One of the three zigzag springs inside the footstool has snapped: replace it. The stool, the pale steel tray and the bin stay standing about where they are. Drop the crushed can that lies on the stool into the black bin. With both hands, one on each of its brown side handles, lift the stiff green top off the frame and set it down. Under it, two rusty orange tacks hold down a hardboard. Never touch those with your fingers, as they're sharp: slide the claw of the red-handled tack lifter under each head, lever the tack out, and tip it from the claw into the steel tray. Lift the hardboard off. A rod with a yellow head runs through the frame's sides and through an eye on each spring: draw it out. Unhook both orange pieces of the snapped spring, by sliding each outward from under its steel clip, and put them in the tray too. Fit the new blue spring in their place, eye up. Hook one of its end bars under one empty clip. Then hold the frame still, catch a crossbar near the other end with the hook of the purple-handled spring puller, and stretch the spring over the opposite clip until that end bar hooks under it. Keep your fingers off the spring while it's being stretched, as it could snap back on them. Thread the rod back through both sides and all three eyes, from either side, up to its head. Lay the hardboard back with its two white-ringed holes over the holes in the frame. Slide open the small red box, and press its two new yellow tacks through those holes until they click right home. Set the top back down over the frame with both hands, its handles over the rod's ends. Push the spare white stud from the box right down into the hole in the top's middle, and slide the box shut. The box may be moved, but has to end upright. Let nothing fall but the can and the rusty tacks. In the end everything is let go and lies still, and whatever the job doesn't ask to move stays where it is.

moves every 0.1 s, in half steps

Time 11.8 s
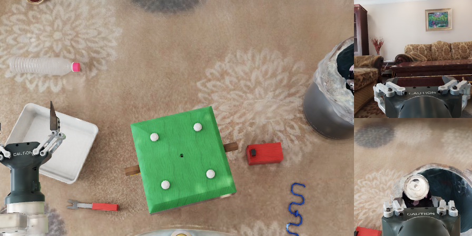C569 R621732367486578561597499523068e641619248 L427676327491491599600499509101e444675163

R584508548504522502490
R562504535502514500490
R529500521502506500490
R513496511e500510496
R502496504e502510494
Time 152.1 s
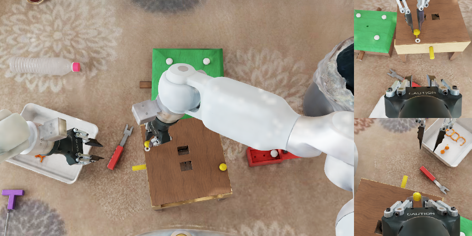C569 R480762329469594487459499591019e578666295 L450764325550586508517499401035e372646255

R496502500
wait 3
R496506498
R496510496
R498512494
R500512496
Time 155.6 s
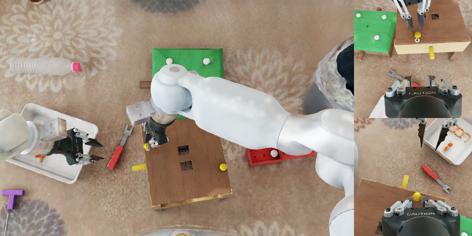C569 R480765328474595486459502591019e574665296 L450764325550586508517499401035e372646255

hold
R500492504
R500484504
R500486504
R498494502
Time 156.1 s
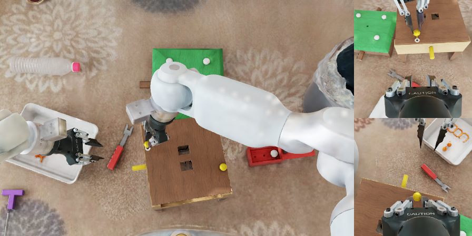C569 R480763329474596486459502591019e575665297 L450764325550586508517499401035e372646255

R498498500
hold
R498504500498500504490
R496508500494500510490
R500512500496500508490
R504514502498502504490
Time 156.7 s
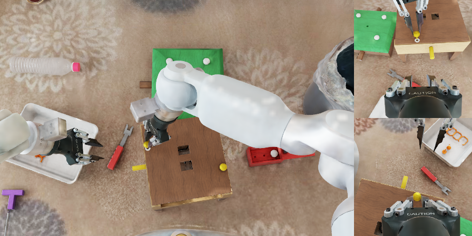C569 R480764329470594484458502591019e576666296 L450764325550586508517499401035e372646255

R500510500
R502510500
R502508500
R500508500
R502510500
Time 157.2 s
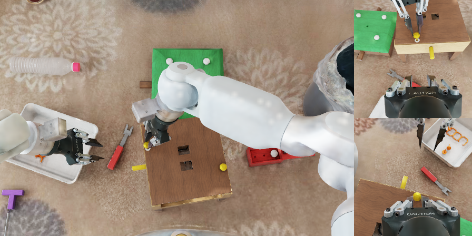C569 R480765329469594484459502591019e576667295 L450764325550586508517499401035e372646255

R502510500
R502512500
R502512500
R502518498
R504522500
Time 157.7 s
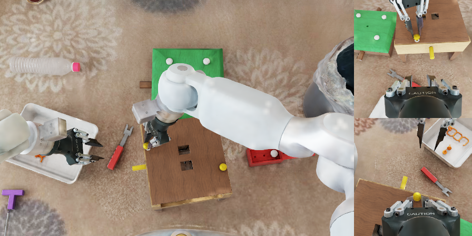C569 R479767329468593484458502591019e575667295 L450764325550586508517499401035e372646255

R500500500
R500500500
hold
R500506500
R508504502
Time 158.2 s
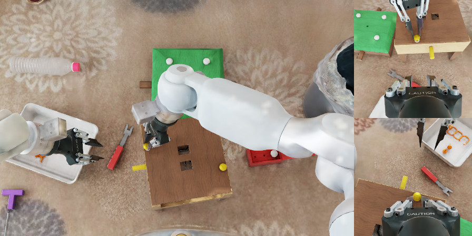C569 R479767329468593484459502591019e575668295 L450764325550586508517499401035e372646255

R514506505
R512510501
R510514498
R506516498
R502516498
